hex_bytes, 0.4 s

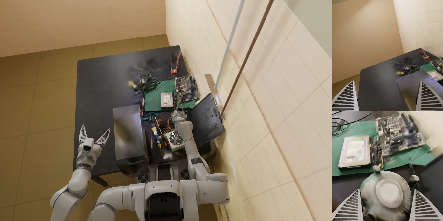R 80 1443 799, 5 78 63, 100 0 -8, 98. L -381 961 454, -6 36 93, 96 27 -4, 119. Camera 1537, -2 86 51, 100 2 0

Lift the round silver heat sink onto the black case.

80480480080080080042780080080080080080002C
